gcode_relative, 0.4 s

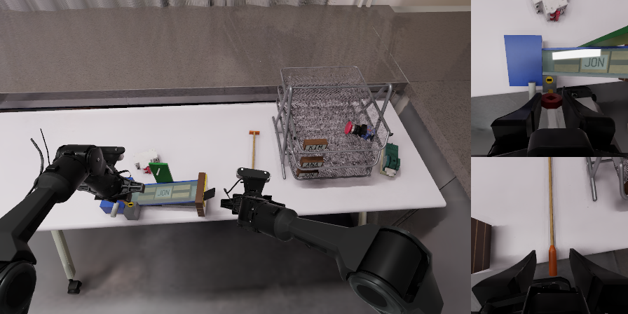R 345 -73 69, 52 -8 -85, -13 -99 1, 49. L 351 274 118, 13 -2 -99, -8 -100 1, 30. Camera 7 -2 773, 57 -4 -82, -4 -100 1

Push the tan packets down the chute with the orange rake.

T1 G91 G1 X0.0 Y0.0 Z0.0 A0.0 B0.0 C0.0 S50.3
T2 G91 G1 X8.4 Y0.7 Z-14.8 A1.0 B0.1 C0.2 S0.0
